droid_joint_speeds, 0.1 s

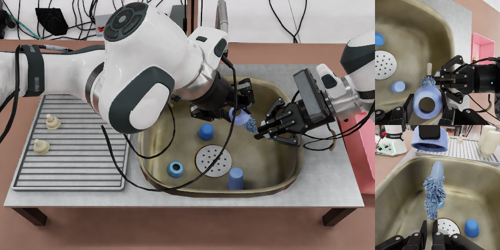R joints 31 2 -7 -137 76 126 -135, 420 -164 221, -8 82 -57, 98 17 10, 12. L joints -39 13 -18 -110 -13 155 -51, 403 -96 326, 19 -55 -81, 5 -82 57, 44. Camera -1 7 873, 56 1 -83, 2 -100 0

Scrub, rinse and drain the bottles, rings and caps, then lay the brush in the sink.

[0.00, 0.00, 0.00, -0.01, 0.00, -0.01, -0.01, 1.00, 0.00, 0.00, 0.00, 0.00, 0.00, 0.00, 0.00, 0.96]
